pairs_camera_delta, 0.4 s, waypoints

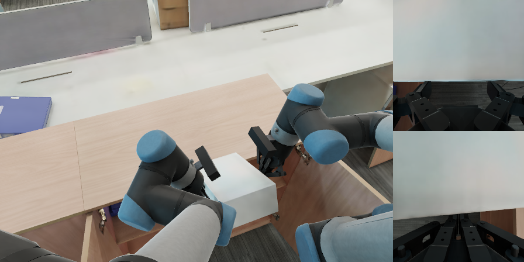R 194 131 846, -23 75 62, -34 -66 67, 1. L 31 195 794, 42 57 70, 35 62 -71, 85. Camera 1263, 0 -65 -76

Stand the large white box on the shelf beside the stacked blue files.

R: position x=+4 y=+28 z=+11 rotation rx=-1.4 ry=+0.2 rz=-0.2 grip=-1 | L: position x=+9 y=+23 z=+10 rotation rx=-1.0 ry=+0.5 rz=-0.5
